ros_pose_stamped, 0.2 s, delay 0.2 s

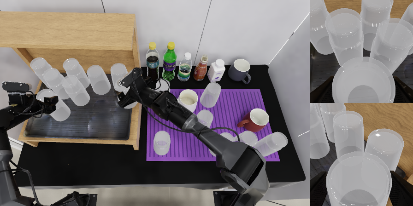R 387 106 256, 60 64 -48, 73 -68 0, 66. L 335 375 265, 73 -12 -67, -14 -99 2, 60. Camera -1 -5 865, 46 0 -89, -1 -100 -1
right_pose: {position: {x: 0.3871, y: 0.1058, z: 0.2557}, orientation: {x: -0.789, y: -0.341, z: -0.468, w: 0.204}}
right_gripper: {position: 0.0660}
left_pose: {position: {x: 0.3352, y: 0.3748, z: 0.2649}, orientation: {x: 0.912, y: -0.061, z: 0.404, w: 0.040}}
left_gripper: {position: 0.0597}

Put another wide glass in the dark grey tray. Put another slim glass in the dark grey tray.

right_pose: {position: {x: 0.3795, y: 0.1739, z: 0.2652}, orientation: {x: -0.765, y: -0.370, z: -0.474, w: 0.229}}
right_gripper: {position: 0.0253}
left_pose: {position: {x: 0.3607, y: 0.4247, z: 0.2737}, orientation: {x: 0.908, y: -0.035, z: 0.416, w: 0.028}}
left_gripper: {position: 0.0185}
